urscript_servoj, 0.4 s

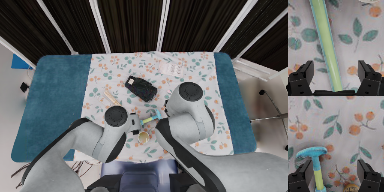R joints 11 -10 9 -151 3 140 48, 393 -110 160, -2 0 -100, -97 -26 1, 58. L joints -11 -11 -9 -162 6 148 10, 337 141 112, -1 10 -99, -99 -17 0, 59. Camera 242 34 859, 36 -2 -93, -2 -100 2
servoj([0.1840, -0.1719, 0.1640, -2.6323, 0.0518, 2.4512, 0.8291]) # right
rq_move(81) # right
servoj([-0.1999, -0.1969, -0.1546, -2.8273, 0.1092, 2.5798, 0.1664]) # left
rq_move(79) # left

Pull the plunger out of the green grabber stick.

servoj([0.2222, 0.1599, 0.2073, -2.4948, -0.0714, 2.6465, 0.9090]) # right
rq_move(115) # right
servoj([-0.1668, -0.0830, -0.0715, -2.8756, -0.0192, 2.7940, 0.2009]) # left
rq_move(91) # left
